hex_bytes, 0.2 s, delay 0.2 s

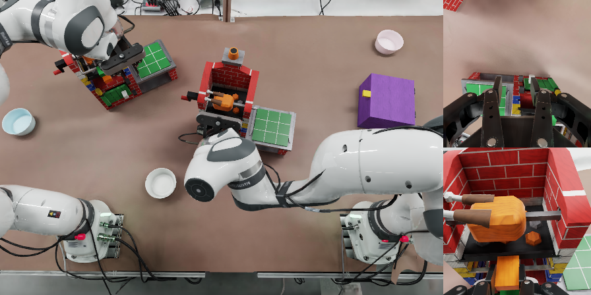R 4 802 361, 16 64 75, 98 1 -21, 29. L -302 742 514, 0 100 0, -83 0 -55, 41. Camera 1063, 0 95 32, 100 0 0

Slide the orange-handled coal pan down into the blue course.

7477FC726800800800FF080080080080080080088D
